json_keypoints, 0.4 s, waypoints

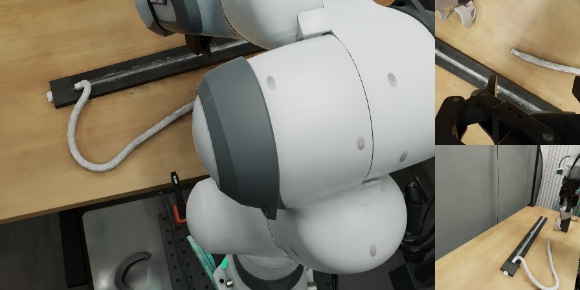R 387 -1 238, 3 -10 -99, -60 80 -10, 86. Camera -219 135 1057, 43 -9 -90, -20 -98 0
{"arm": {"points": [383.6, 11.1, 357.6, 418.4, -43.2, 243.5, 355.5, 41.0, 233.1]}}

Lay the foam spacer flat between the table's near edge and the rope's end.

{"arm": {"points": [342.5, 172.7, 306.2, 376.1, 144.2, 191.1, 323.6, 163.0, 184.8]}}
